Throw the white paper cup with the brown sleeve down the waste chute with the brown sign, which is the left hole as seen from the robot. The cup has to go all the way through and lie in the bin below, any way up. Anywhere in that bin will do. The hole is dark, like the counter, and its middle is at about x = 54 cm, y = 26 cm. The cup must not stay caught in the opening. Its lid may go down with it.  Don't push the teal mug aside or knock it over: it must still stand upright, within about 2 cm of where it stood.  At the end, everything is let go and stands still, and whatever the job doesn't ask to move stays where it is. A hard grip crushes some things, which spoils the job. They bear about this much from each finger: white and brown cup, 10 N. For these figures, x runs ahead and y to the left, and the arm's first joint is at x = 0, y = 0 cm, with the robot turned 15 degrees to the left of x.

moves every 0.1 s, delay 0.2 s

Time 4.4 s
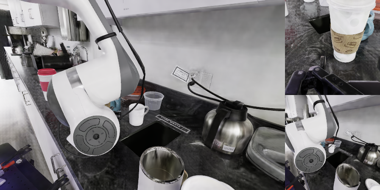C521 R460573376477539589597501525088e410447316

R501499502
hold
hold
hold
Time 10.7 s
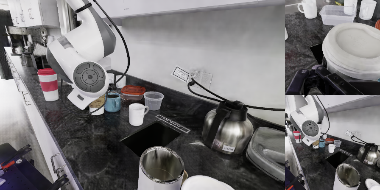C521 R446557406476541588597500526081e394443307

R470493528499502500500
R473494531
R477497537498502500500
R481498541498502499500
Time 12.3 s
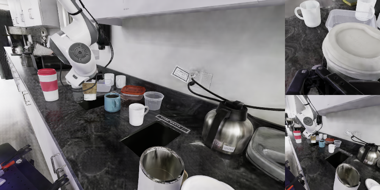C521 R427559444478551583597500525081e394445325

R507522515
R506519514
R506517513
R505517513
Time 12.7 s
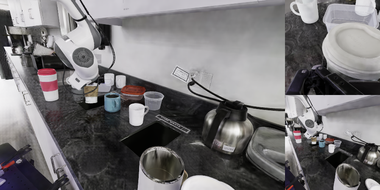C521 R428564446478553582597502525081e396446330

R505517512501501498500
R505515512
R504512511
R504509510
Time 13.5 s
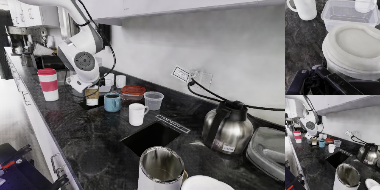C521 R429568448479554582597501524081e397448334

R503506505
R502503503
hold
R500498500
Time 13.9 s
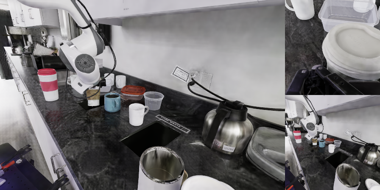C521 R429570450480553582597500524081e398449336

R500497499
R499497499
R499497498
R499498498500500501507
R499498498500500501507
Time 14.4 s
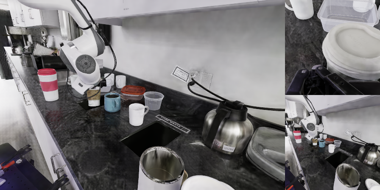C521 R430571450480553582597500524081e399449337

R499498498500500501505
R500498498
R499498498
R499498498
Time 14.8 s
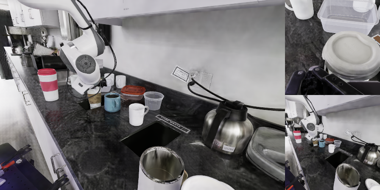C521 R430571450480553582597500524088e399449337

R499498498
R499499498
R499499498
R499500498
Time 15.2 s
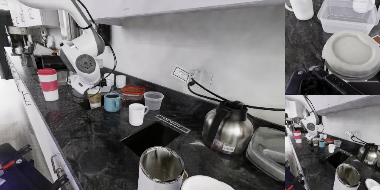C521 R430570450480553582597500524088e399449337

R499501498494499499500
R499501498488499497500
R501501499483500495500
R502499502481501493500
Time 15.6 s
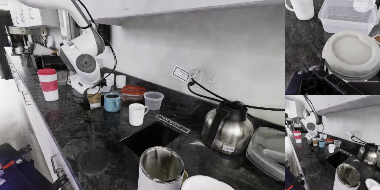C521 R429570450479555581597501524088e398449336

R502499505481501493500
R501500506481501493500
R502486504483501493500
R504472501485501494500
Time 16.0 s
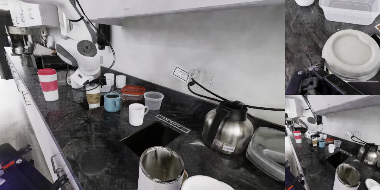C521 R429570448481570569597502525088e396448335

R506459495488502494500
R507452487490502495500
R507454477491502496500
R506458469491501497500
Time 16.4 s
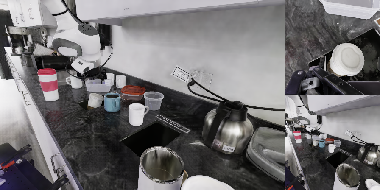C521 R430563448485582556597501525088e394446330

R504472474494500499500
R502485482497500500500
R500495491
R500502497
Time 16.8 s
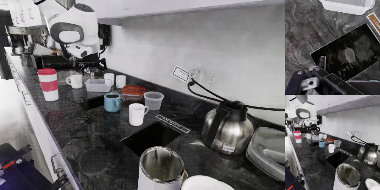C521 R432551441488586550597499524088e390443319

R500503500
R501502501
R501501502
R501500503
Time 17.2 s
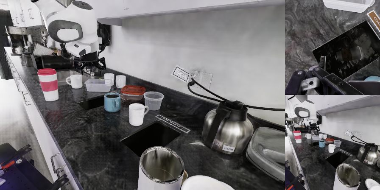C521 R432551439488586549597500523088e390443316

R500500504
R499500505
R499499505
R500500504
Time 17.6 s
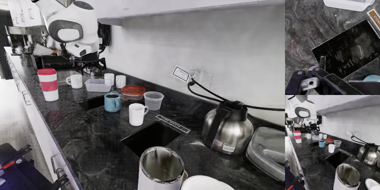C521 R432551438488587548597500524088e390443316

R501500503
R501500502
hold
hold
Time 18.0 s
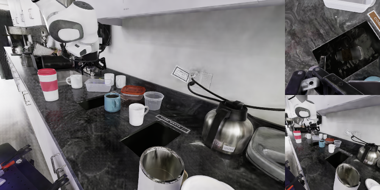C521 R432551439488587549597500524088e390443317

hold
hold
hold
hold
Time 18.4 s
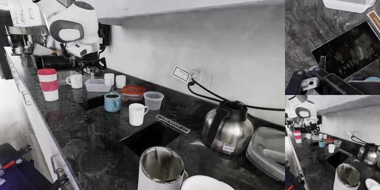C521 R432551440488587548597500524088e390443317

hold
hold
hold
hold
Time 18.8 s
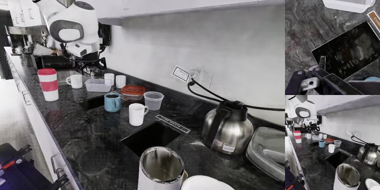C521 R432551440488587548597500524088e390443317

hold
hold
hold
hold
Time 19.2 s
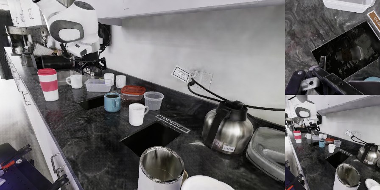C521 R432551440488587548597500524088e390443317

hold
hold
hold
hold
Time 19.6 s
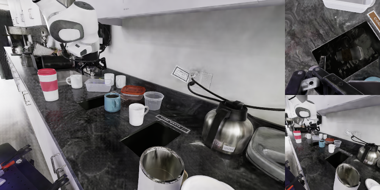C521 R432551440488587548597500524088e390443317

done
